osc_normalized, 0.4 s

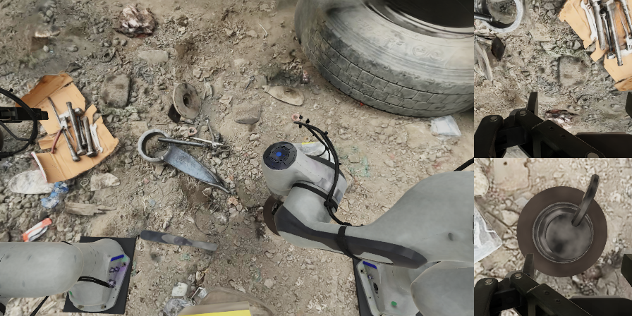R 187 -148 159, -12 -23 -97, -89 46 0, 88. L 350 536 422, 47 -3 -88, -2 100 -4, 88. Camera 58 -2 944, 34 3 -94, 2 -100 -2

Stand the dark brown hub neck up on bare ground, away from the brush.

[-0.002, 0.001, 0.001, -0.003, 0.001, -0.003, -1.00, 0.000, 0.000, 0.000, 0.000, 0.000, 0.000, -1.00]
